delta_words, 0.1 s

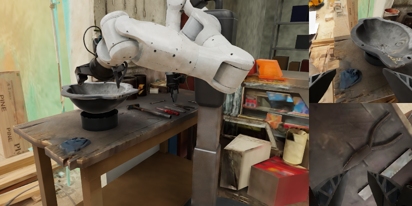R 113 376 1309, 11 99 -9, 18 -10 -98, 30. L -200 153 741, -46 57 68, 83 0 56, 80. Camera 416, 0 29 96, 100 0 0

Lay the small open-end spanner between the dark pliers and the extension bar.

R left 40 down 3 away 13 ccw 10 tipright 1 open 2
